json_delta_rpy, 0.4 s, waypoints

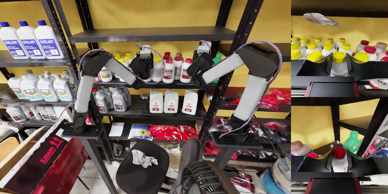R 368 -293 152, 82 -55 16, -56 -83 -3, 47. L 402 73 152, 95 5 31, 5 -100 2, 46. Camera -416 -8 443, 80 9 -59, 9 -100 -3

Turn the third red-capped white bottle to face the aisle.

{"right": {"position": {"x": -0.2, "y": 7.6, "z": 2.1}, "rotation": {"roll": -1.1, "pitch": 0.4, "yaw": 2.0}, "grip": 0.73}, "left": {"position": {"x": 2.8, "y": 1.7, "z": 0.0}, "rotation": {"roll": 0.4, "pitch": 0.3, "yaw": -0.6}, "grip": 0.67}}
